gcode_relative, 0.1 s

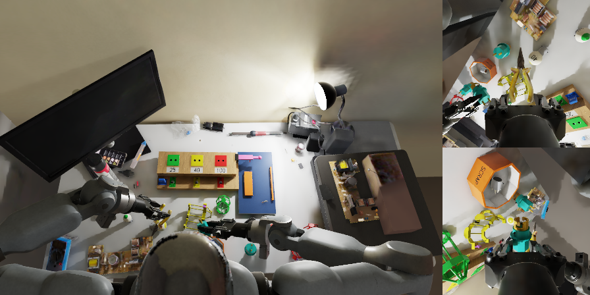R 246 -5 135, 19 91 -37, -59 41 69, 34. L 296 135 165, 8 -50 -86, 70 65 -30, 55. Camera -20 -39 1305, 44 -3 -90, -2 -100 2

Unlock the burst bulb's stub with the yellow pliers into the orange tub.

T1 G91 G1 X-1.8 Y-0.5 Z1.3 A1.6 B-3.5 C0.3 S0.0
T2 G91 G1 X6.4 Y7.0 Z-6.4 A1.9 B2.1 C2.7 S13.1
